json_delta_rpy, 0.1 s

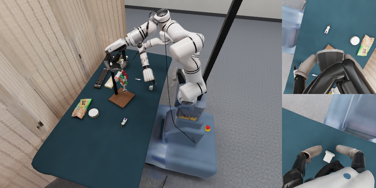R 243 -156 105, -44 -21 -87, -33 94 -6, 29, tips 14 94 120, 4 122 150, -8 77 94, -25 82 78, -43 76 77. L 392 237 552, 2 7 -100, 95 30 4, 50, tips 22 90 125, 44 133 144, 34 76 79, 51 74 70, 61 81 51. Camera 133 785 1053, 15 -63 -76, -97 -24 0

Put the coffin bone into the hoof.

{"right": {"position": {"x": 7.1, "y": 0.3, "z": -1.8}, "rotation": {"roll": 0.2, "pitch": 0.4, "yaw": -4.1}, "grip": 0.37}, "left": {"grip": 0.00}}
